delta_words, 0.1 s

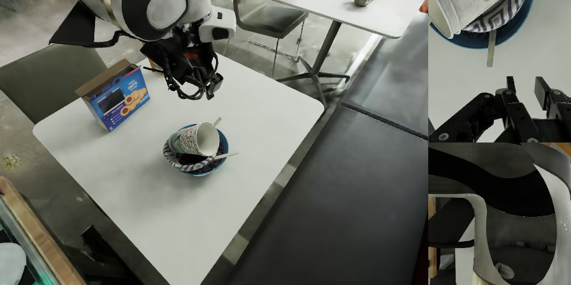R -24 396 438, 12 99 7, -66 3 76, 30. Camera 568, 0 83 56, 100 1 0

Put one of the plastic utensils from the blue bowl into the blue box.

R right 19 down 20 near 12 tipaway 1 cw 2 open 1
